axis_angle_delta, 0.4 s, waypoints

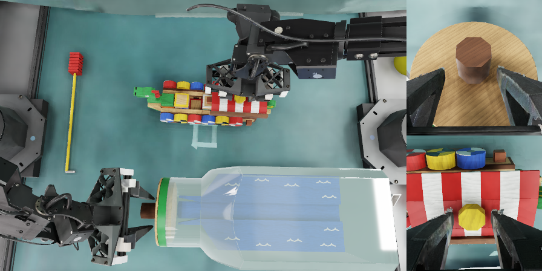R 77 -78 111, 1 -1 -100, -5 -100 1, 34. L -161 109 119, -2 -50 -86, 100 -1 -1, 46. Camera -126 4 667, 21 -1 -98, 1 -100 1

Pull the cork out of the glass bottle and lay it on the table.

right position: 0.9 -3.3 3.4; rotation: -0.49 0.84 0.22 9.6; gripper: 4.1
left position: 0.2 -0.8 -2.3; rotation: 0.71 -0.69 -0.11 1.0; gripper: 4.7
